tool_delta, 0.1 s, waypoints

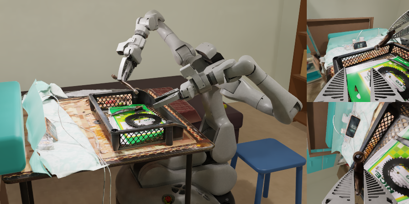R -149 482 1636, -32 68 -66, 39 73 56, 25. L 18 534 1458, -89 44 6, 8 3 100, 68. Camera 720, 0 34 94, 100 0 0

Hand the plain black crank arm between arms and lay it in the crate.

R500500499500500500475 L525490511502507506501
